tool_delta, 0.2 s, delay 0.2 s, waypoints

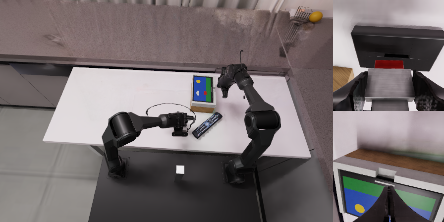R 293 786 584, -4 95 32, -2 32 -95, 0. L 62 871 435, 6 88 47, -100 6 1, 50. Camera 947, 0 88 48, 100 0 0

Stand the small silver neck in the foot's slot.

R500500500500500500500 L495512506492495504458
